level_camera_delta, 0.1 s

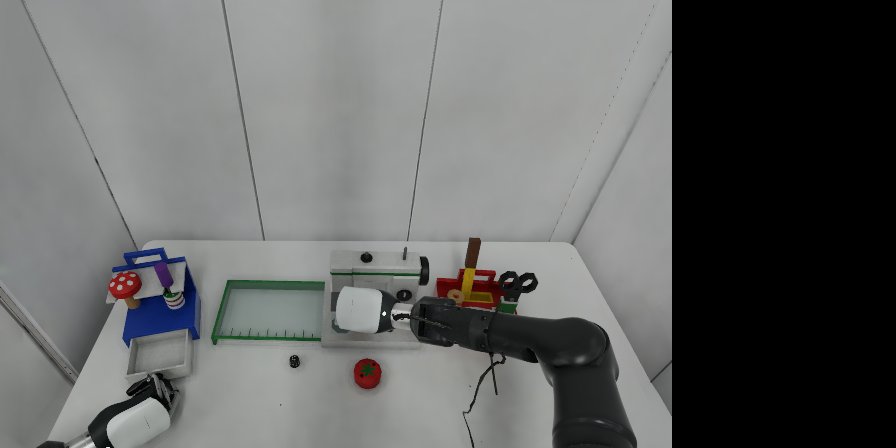R 40 784 539, 0 96 27, -100 -1 3, 13, tips -57 136 171, -52 172 165, -41 122 106, -59 127 97, -85 124 93. L -368 802 403, -18 35 92, 98 1 19, 20, tips -6 132 184, -6 172 179, 5 124 115, 24 130 113, 45 130 116. Camera 828, -1 67 74, 100 1 0

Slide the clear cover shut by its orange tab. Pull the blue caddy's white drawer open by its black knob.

R500500500500500500493t500500500r500500500l500500500 L497499501501499500492i500500500
